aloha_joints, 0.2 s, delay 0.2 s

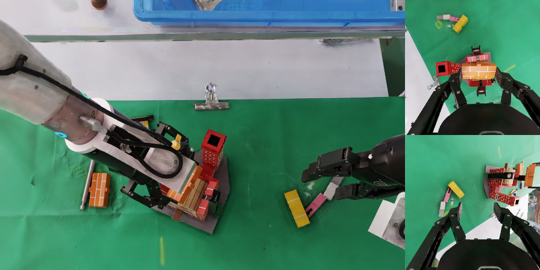R joints 123 -45 -91 58 -62 -85 -62, 411 -181 198, 0 46 -89, 26 86 45, 68. L joints -129 69 115 -49 41 74 13, 418 47 173, -9 -47 -88, -88 45 -15, 68. Camera 249 10 891, 33 1 -94, 2 -100 0
[-2.246, 1.204, 2.012, -0.850, 0.708, 1.297, 0.227, 0.70, 2.151, -0.790, -1.584, 1.010, -1.075, -1.490, -1.085, 0.69]

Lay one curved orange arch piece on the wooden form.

[-2.218, 1.464, 2.102, -0.641, 0.811, 1.365, -0.029, 0.56, 2.187, -0.786, -1.668, 1.006, -1.031, -1.460, -1.087, 0.70]
